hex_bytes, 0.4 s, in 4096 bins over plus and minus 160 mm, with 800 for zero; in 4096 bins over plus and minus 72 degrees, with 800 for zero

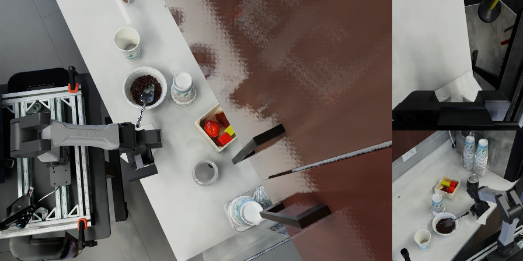R -186 1230 177, 7 98 -20, -95 1 -30, 31. Camera 1246, 1 98 19, 100 -1 0

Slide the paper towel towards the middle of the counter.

83579E71881C7EC7E54F4
